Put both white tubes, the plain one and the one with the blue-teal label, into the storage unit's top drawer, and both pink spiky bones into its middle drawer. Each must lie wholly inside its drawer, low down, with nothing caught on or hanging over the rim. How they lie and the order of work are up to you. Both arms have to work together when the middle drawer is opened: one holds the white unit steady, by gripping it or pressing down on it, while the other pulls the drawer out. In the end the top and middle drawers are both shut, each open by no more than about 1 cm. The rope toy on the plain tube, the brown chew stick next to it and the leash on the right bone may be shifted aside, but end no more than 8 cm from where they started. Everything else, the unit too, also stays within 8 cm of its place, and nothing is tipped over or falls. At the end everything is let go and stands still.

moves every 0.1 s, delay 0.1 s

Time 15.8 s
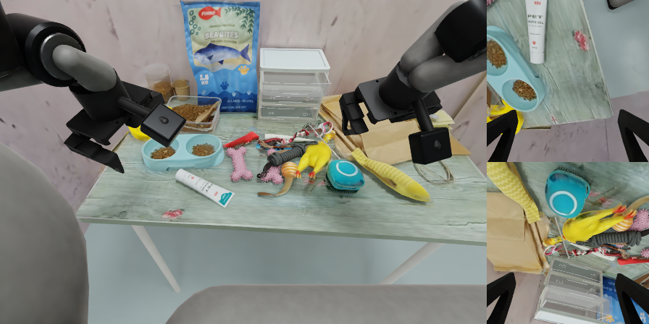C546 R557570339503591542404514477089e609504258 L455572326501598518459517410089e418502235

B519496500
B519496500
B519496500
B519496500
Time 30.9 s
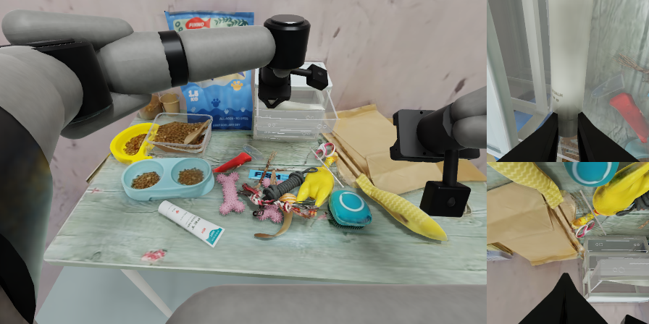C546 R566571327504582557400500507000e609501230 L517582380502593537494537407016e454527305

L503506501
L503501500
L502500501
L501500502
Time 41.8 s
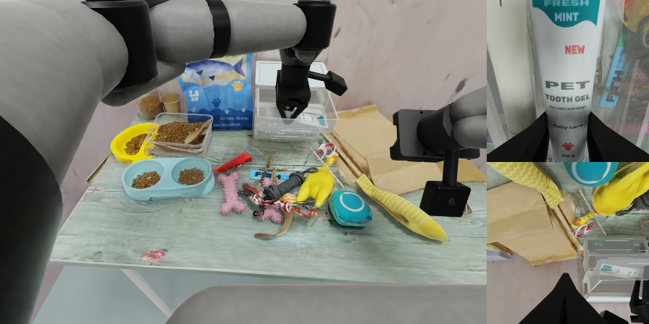C546 R566571327504582557400500507000e609501230 L526586370500600505493505400030e468518306

L500501500500500500514
L500500500500500500511
L500500500500500500506
hold
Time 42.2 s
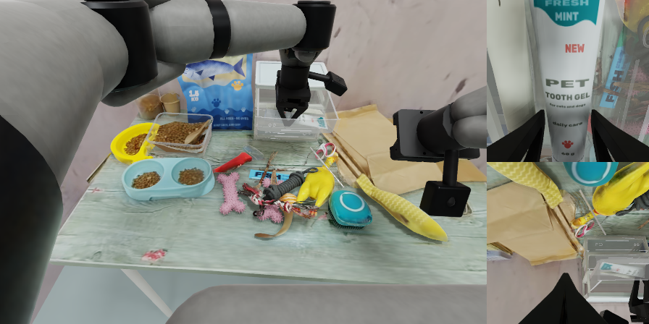C546 R566571327504582557400500507000e609501230 L526586370500600505493505400041e468517306

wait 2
L500486500
L500472500
R487505507502500500500 L500453504
R474510515503500500500 L500442507502501499500
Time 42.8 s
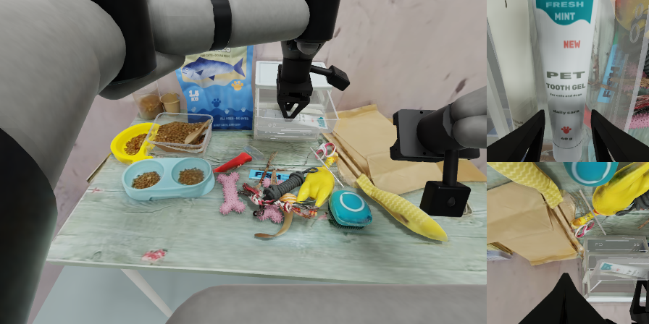C546 R565570328504581558400500507000e609501232 L526580370499600505492505400041e469515305

R459518522503498499500 L497457529510506500495
R449523524502498499500 L495477548517510502495
R446524526503498499500e486503571 L492496556518511502490
R448523528504499499500e479505569 L496503555518513501490
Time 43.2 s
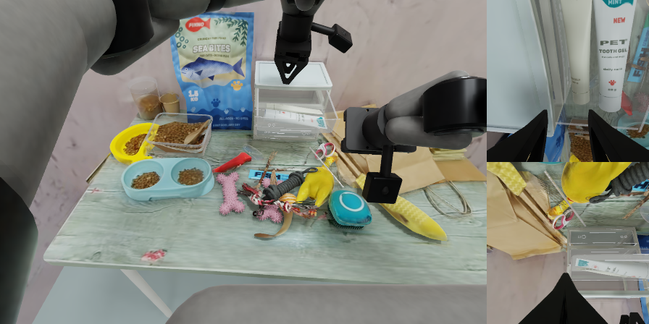C546 R550576338504578563400499507000e609503251 L524565384499598521483521404034e470509304

R453516529504498498500 L499505548516512501490
R454513528504498500500 L499508540513509501490
R473515527 L502514521507505500490
R485511528 L504520505502502500491
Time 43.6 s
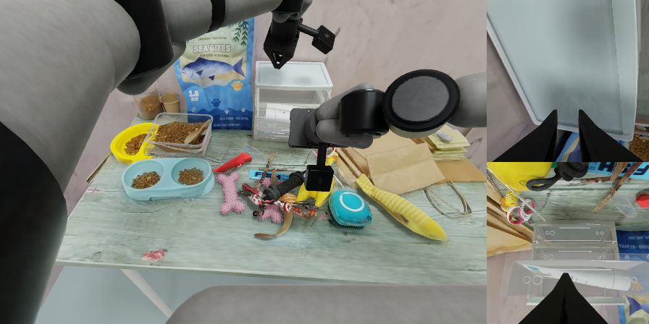C546 R532582351504574567400500506000e602507274 L522567403502591542470540413017e472515306

R494505533 L504517500500502500493
R499504534 L503512499500502500495
R499504535 L502508500500501500495
R499504535 L502509500
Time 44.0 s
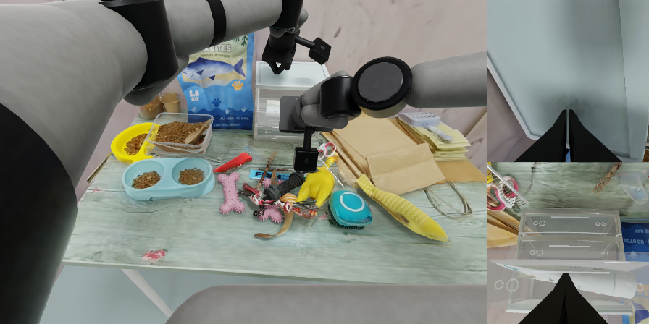C546 R531583365505573568400501507000e597511283 L522572404502591542469541414001e472518307

R499504535 L502507500
R499504534 L503506498
R498504526 L503506498
R498504519 L502506498499501500505
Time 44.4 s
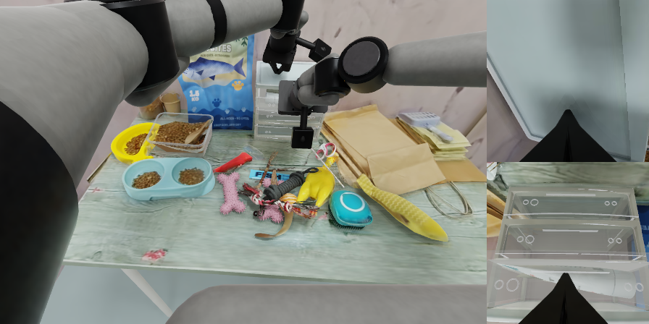C546 R533583380506573568400501508000e592514290 L523573404502590543469542415000e473519307

R498504513 L503506498
R498504512 L503506498
R497504506 L503506498
R497504501 L502506498
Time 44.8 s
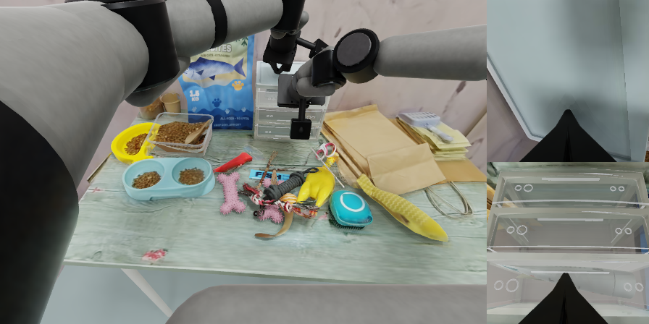C546 R533583387506574567400500508000e590516293 L523573404502590543469542415000e473519307

R497503498 L502506498
R497504498 L502505498
R497504498 L502505498
R497504498 L502506498
R497503498 L502506498
R497503498 L502505498
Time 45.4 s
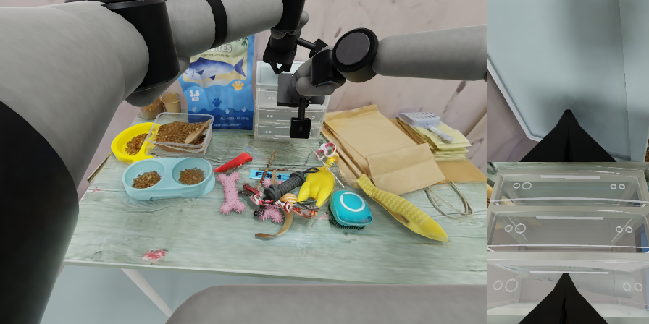C546 R533583387505574568400500507000e590516293 L523573404502590543469542415000e473519307

R498502498 L502505498
L502506498
L502506498
L502505498
L502506498
R499500483 L502506498
R498499466 L502505498
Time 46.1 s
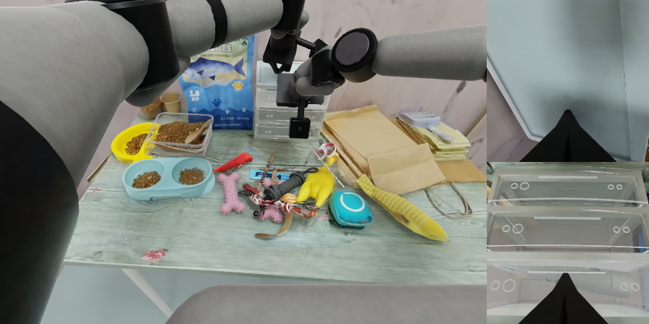C546 R532583386504574567400500506000e590516293 L523573404502590543469542415000e473519307

R498498450498495496514 L502506498
R503492450498492493506 L502506498
R500491457495486490507 L501505498
R496495463493482488500 L502506498
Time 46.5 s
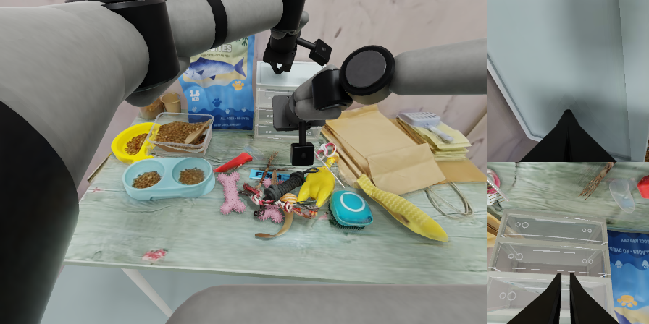C546 R527586365500578563400505493006e594511286 L523573404502590543468542415000e473519307

R495496470492480488507 L501506498
R491498470492478488506 L502505498
R491498474492479487508 L502506498
R489498473492478487506 L502506498
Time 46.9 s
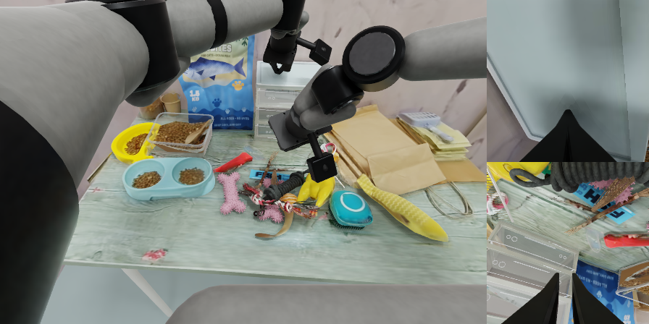C546 R524587350497586550409519462013e593506284 L523573404502590543468542415000e473519307

R489497474492478488508 L502506498
R491497476493478488506 L501506498
R489497477493478488508 L501505498
R488498475493478488506 L502505498
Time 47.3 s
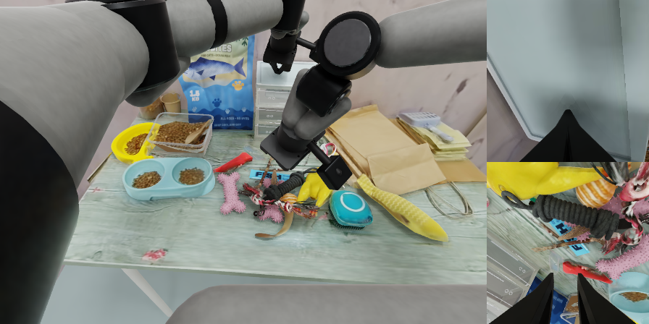C546 R520588337499593536431525432022e587503287 L523573404502590543468542415000e473519307

R488498474493478488509 L502506498
R488498474493478488506 L501506498
R489498479494481490506 L502505498
R490499483495485492500 L502506498
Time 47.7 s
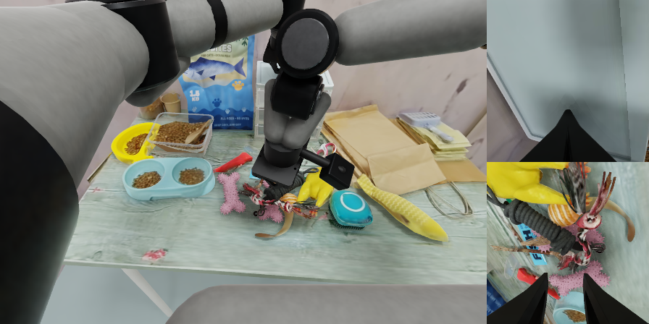C546 R515589324506597524461524411032e579503292 L523573404502590543468542415000e473519307

R495499493498493495500 L501506498
R498499501 L501505498
R501497505 L501506498
R502497505 L502506498
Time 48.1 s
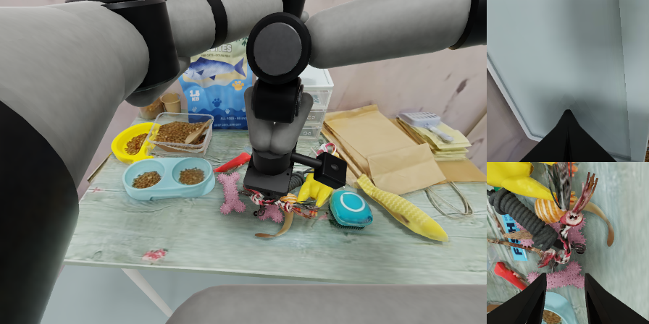C546 R513589321509597521472522407034e574503295 L523573404502590543468542415000e473519307

R502497505 L502506498
R502497505 L501505498
R502498504 L501505498
R501499503 L502506498
R501499502 L501506498
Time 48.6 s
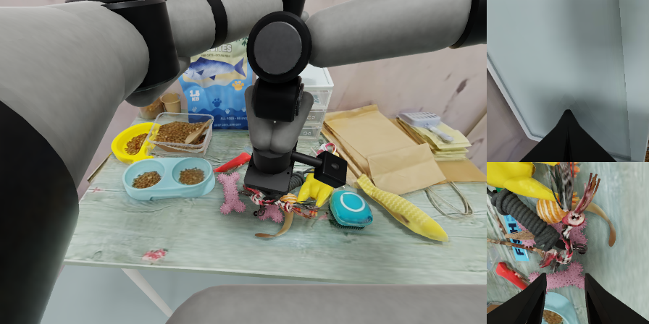C546 R513589321509597521472523407034e574503295 L523573404502590543468542415000e473519307

L501506498
L502506498
L502506498
L501506498
R504505498499504497500 L501505498
R508509497498509493500 L502506498
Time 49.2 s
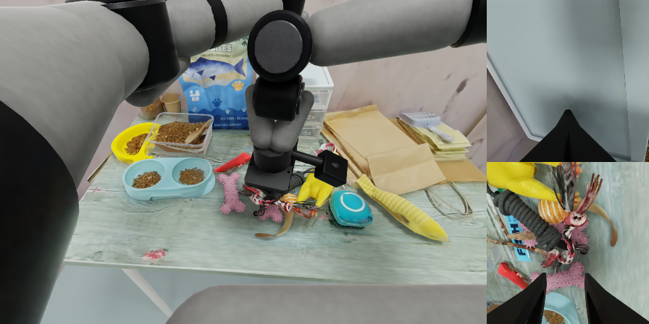C546 R514589321510597521470523407034e573502294 L523573404502590543468542415000e473519307

R510514497499513490507 L502506498
R508514495499514488507 L501505498
R508515497499511490505 L502506498
R505515500500508493500 L502506498
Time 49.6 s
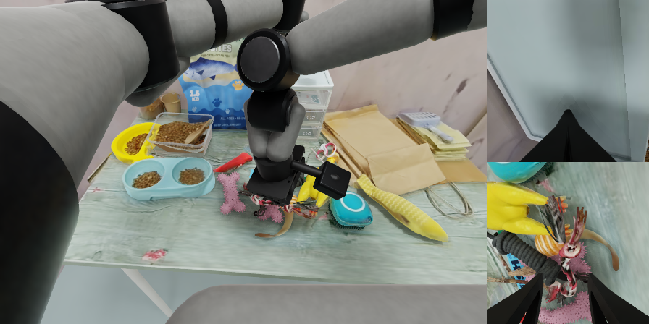C546 R519594320527595513456525413040e564498293 L523573404502590543468542415000e473519307

R505517500500504497500 L501505498
R505518501 L501505498
R504519501 L501506498
R505519501 L501506498
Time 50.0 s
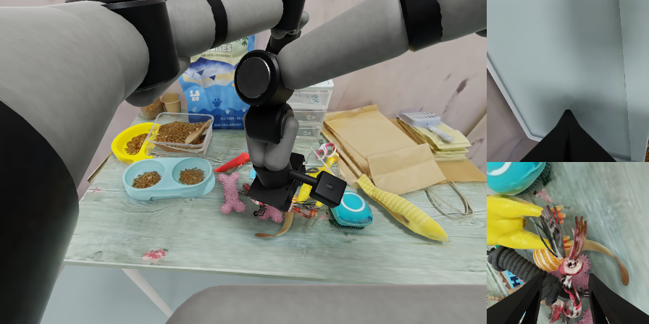C546 R522600320532594512453527416041e560499294 L523573404502590543468542415000e473519307

R503513501500500499495 L502505498
R500506500500500499495 L501506498
R499502501501500500491 L501506498
R498501499500500500491 L501505498
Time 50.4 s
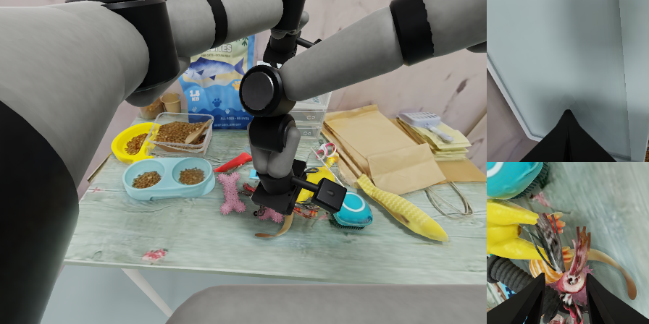C546 R523604321533594512453527416035e561502296 L523573404502590543468542415000e473519307

R499501500500500500491 L501506498
R499502499500500500491 L502506498
R499501500500500500491 L501505498
R499501500500500500491 L502506498
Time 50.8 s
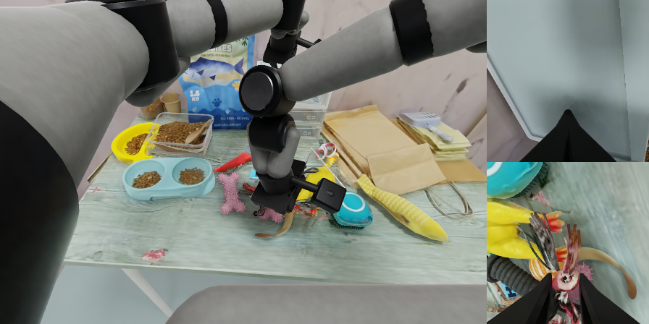C546 R523604321533594512453527416024e561502296 L523573404502590543468542415000e473519307

R500500500500500500495 L502505498
R500500500500500500495 L501505498
R500488500500500501495 L501506498
R500476500500500501505 L501506498
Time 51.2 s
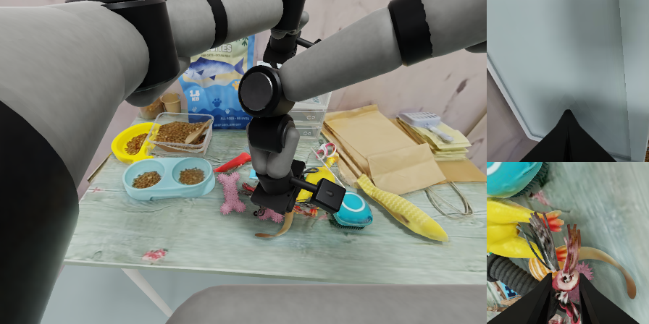C546 R523604320533594512453527416023e562501295 L523573404502590543468542415000e473519307

R501473504503498509500 L502505498
R501478509506497517500 L502506498
R510490523506498520500 L501506498
R514498534505499520500 L501506498
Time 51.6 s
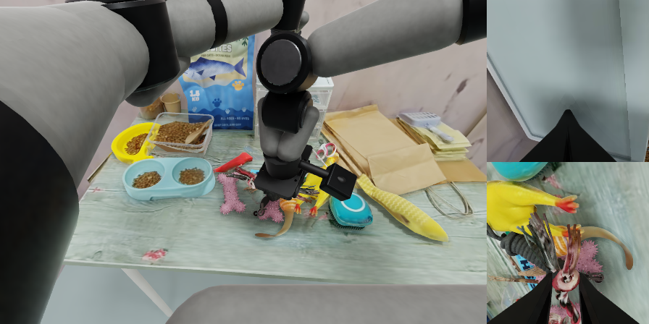C546 R522594324517597520453525415023e572500292 L523573404502590543468542415000e473519307

R516506545502500512500 L501505498
R518512551499501504500 L501506498
R515515555 L502506498
R512515554 L501506498
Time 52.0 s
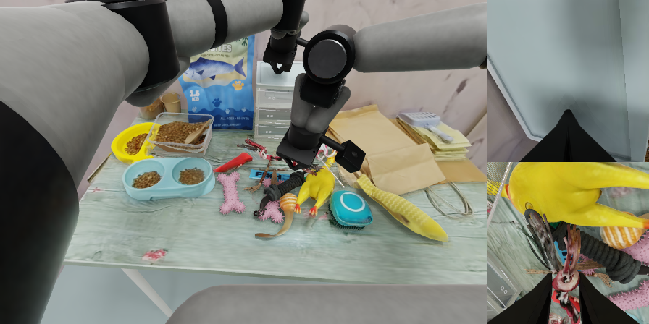C546 R529596345504597524450523417023e584511294 L523573404502590543468542415000e473519307

R509513543 L502505498
R507511534e482508511 L501506498
R500506516e488501505 L501506498
R498499505 L502505498
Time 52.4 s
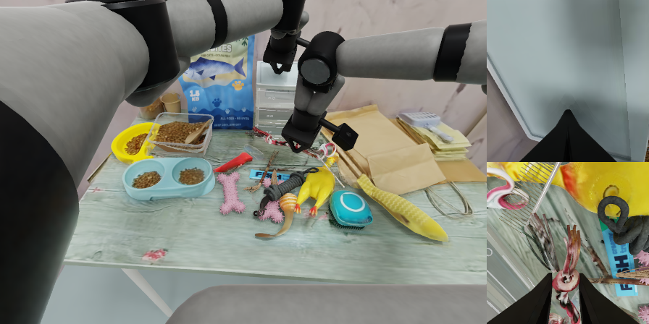C546 R534601362503597522449521416023e580519300 L523573404502590543468542415000e473519307

R497497499 L501505498
R497498499 L501506498
R498498499 L501506498
R499498499 L501505498
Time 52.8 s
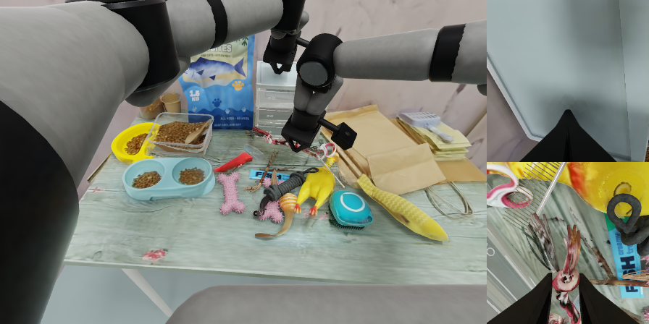C546 R534601362503597522449521416023e579519300 L523573404502590543468542415000e473519307

R499498499 L501505498
L501506498
L501506498
L502505498
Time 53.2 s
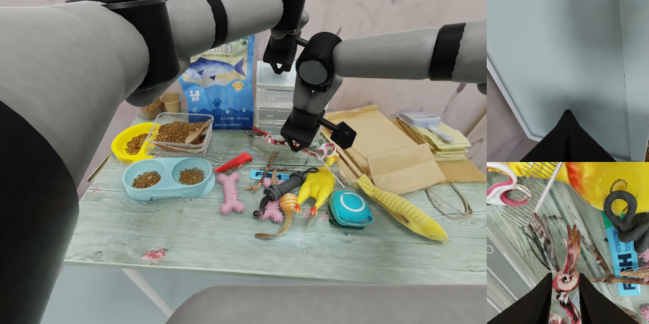C546 R533601362503597522450521416023e579519300 L523573404502590543468542415000e473519307

L501506498
L501506498
L501505498
R494506501502505501500 L502505498
R488512502504510503500 L502506498
R489521500502507503500 L501506498
R494527498500503502500 L501506498
R499525500 L501505498
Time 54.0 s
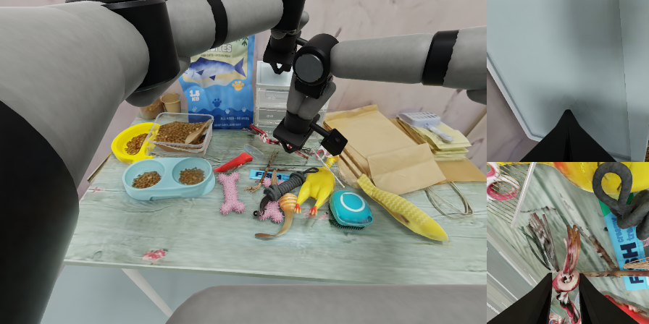C546 R529604363502597526442522422023e579522301 L523573404502590543468542415000e473519307

R503522501 L501506498
R505520501 L501506498
R507518502 L501506498
R505512501 L502506498
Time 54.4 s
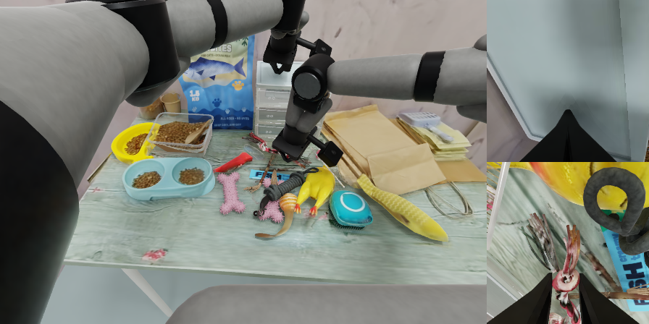C546 R530611363502596526441522422023e579526302 L523573404502590543468542415000e473519307

R503506500 L501506498
R502503500 L501505498
R502503501 L501506498
R501503500 L501506498
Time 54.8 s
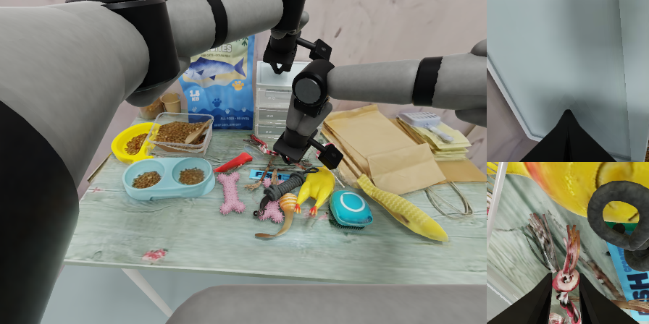C546 R531613363502596526441523422023e579527302 L523573404502590543468542415000e473519307

R501502500 L501505498
R502502500 L501506498
R501502500 L501506498
L501506498
L501505498
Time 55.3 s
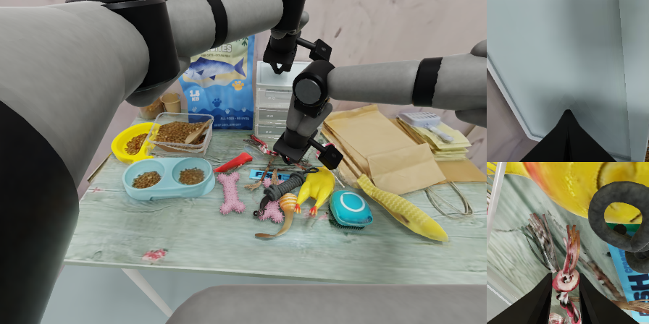C546 R531613363502596526441522422023e579527302 L523573404502590543468542415000e473519307

L501505498
L501506498
L501506498
R500500500500500500515 L501506498
R500500500500500500515 L501505498
R500500500500500500510 L501506498
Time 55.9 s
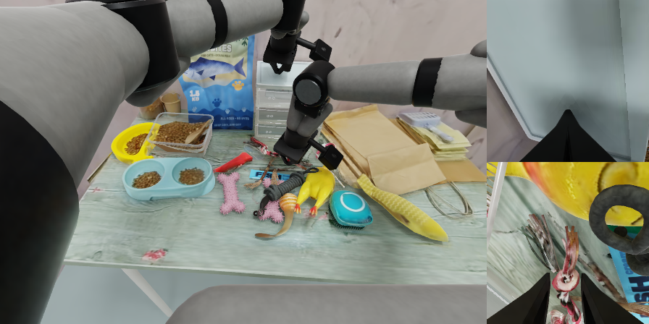C546 R531614363502596526441522422032e580527302 L523573404502590543468542415000e473519307

L501506498
L501505498
L501506498
L501506498
R500486498 L501505498
R500471496 L501505498
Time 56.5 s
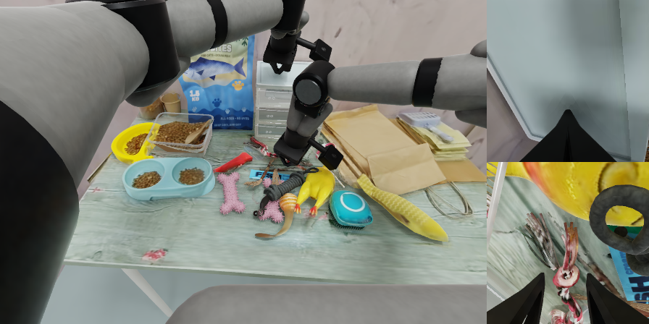C546 R531613363502596526441522422037e580526302 L523573404502590543468542415000e473519307

R499459497502503501500 L501506498
R500455501504505502500 L502506498
R502469506507512505510 L501506498
R503482511510519509510 L501505498
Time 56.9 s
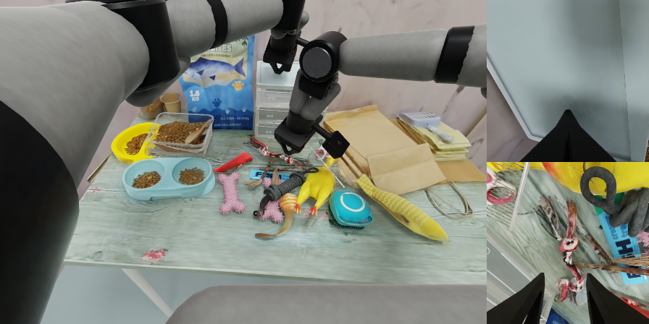C546 R530600362501596529436522427039e582520299 L523573404502590543468542415000e473519307

R503493514511521511514 L501505498
R504497513510521510509 L501506498
R503500512510521510512 L501506498
R502502511510520510508 L501506498
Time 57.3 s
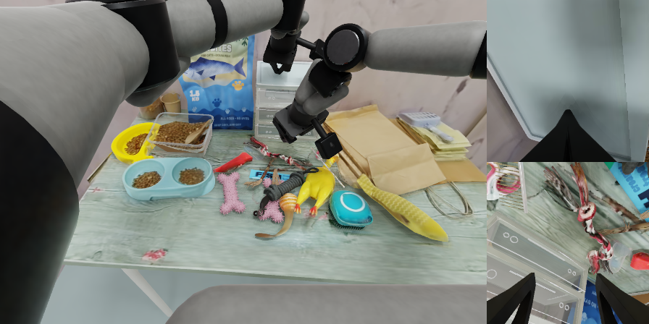C546 R530595369497589545414521453055e588518295 L523573404502590543468542415000e473519307

R503502511510520510512 L501506498
R503502511509521510509 L501505498
R502502510509521511512 L501505498
R501503510509520511508 L501506498
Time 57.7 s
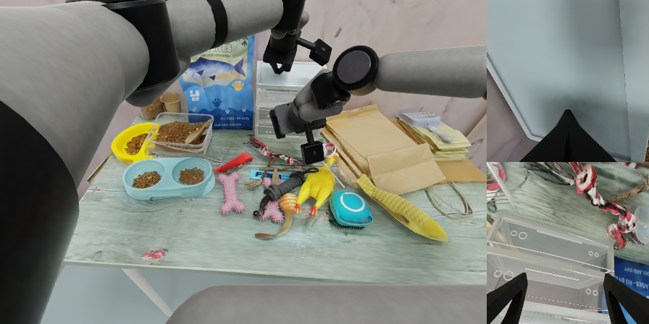C546 R530595375499580559402511483070e593521293 L523573404502590543468542415000e473519307

R502504507507517508509 L501506498
R502504505505514506506 L501505498
R500502501503507504500 L501505498
R499502498 L501506498
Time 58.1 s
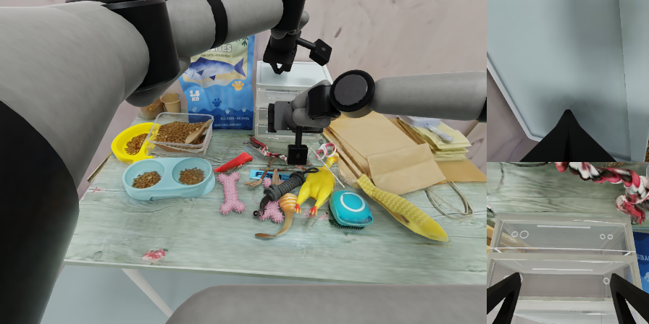C546 R531595379504574567400500505080e595526292 L523573404502590543468542415000e473519307

R500501498 L501506498
L501506498
L501505498
L501506498
L501506498
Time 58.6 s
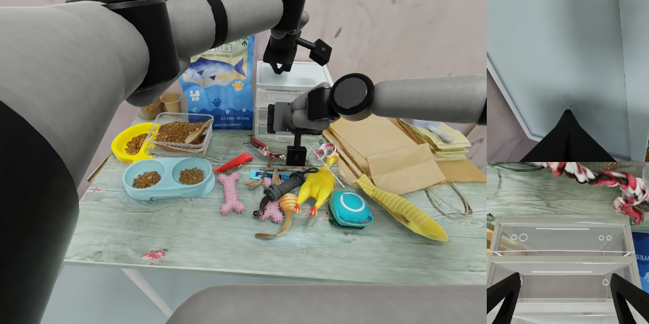C546 R530596378503574567400499506080e595527292 L523573404502590543468542415000e473519307

L501506498
L501506498
L501505498
L501506498
L501506498
L501506498
R502506509 L501507498
R505512518 L501508498
R505512519 L502508498
R498507513 L502508497
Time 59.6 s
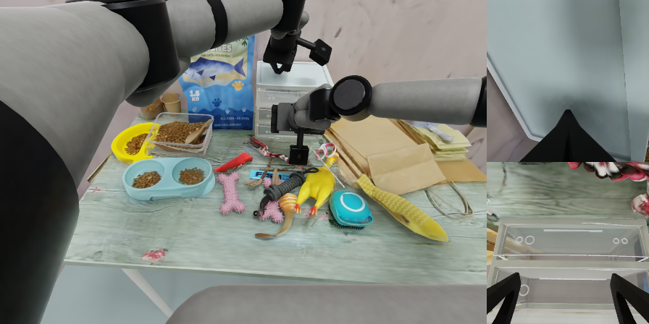C546 R534599382506574567400501508080e594528293 L523573405502590544468542415000e473519307

R494502510 L501507497
R495502510 L501508497
R498501507500499500495 L500508497
R499501505500500500495 L500507496
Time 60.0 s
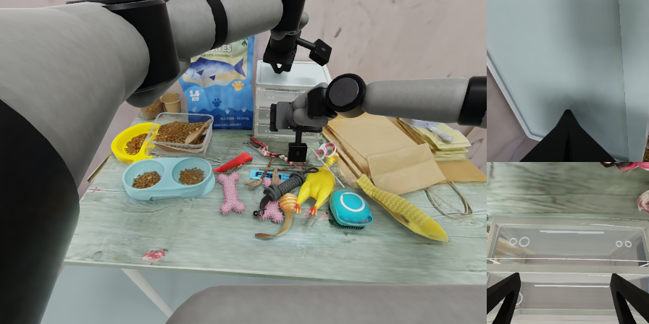C546 R533600385505574567400501506079e593530295 L523573405502589545468543415000e473519307

R500501503500500500492 L500507496
R502501503500500500492 L500507496
R503500503500501500492 L500507496
R502500503500500500492 L501507496
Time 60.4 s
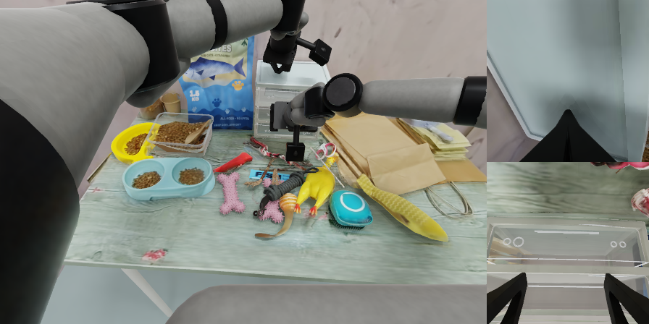C546 R532600386504574567400500505069e592530296 L523573405502589545468543415000e473519307

R502500503500500500495 L500507496
R502500502500501500492 L501507496
R501500502500501501492 L501507496
R501500502500500501495 L501507495
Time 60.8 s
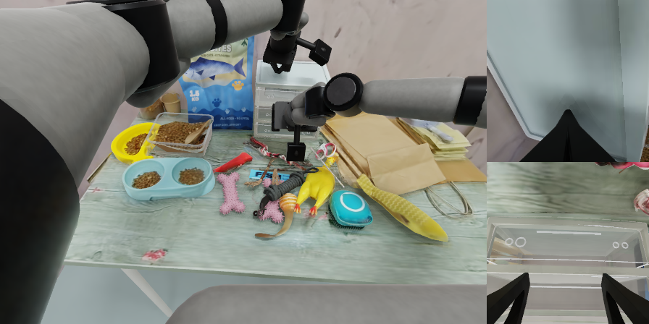C546 R532600386504574567400501506062e592530296 L523573405502589545468543416000e473519307

R500500502500500501492 L502507495
R500500502500500501492 L500507496
R500500502500500501495 L500507496
R500499501500500500494 L501507495
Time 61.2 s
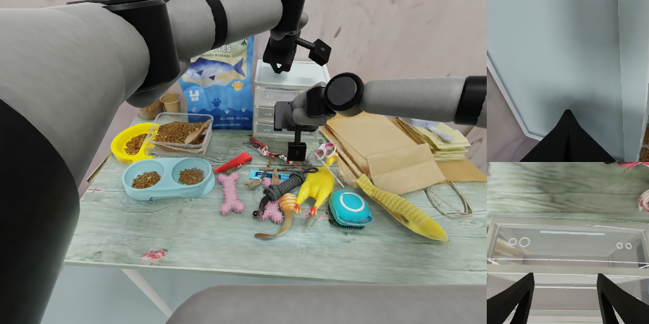C546 R533600386504574567400501506056e592530296 L523573405502589545469543416000e473519307

R500500501500500500495 L501507495
R500500501500501500495 L501507495
R501500501500501500506 L500507495
L500507496
L499507496
L501507495
L501507495
L500507496
L500507496
L501507495
L502507495
L501507495
L501507495
L501507495
L500507496
R498499500500502501514 L500507496
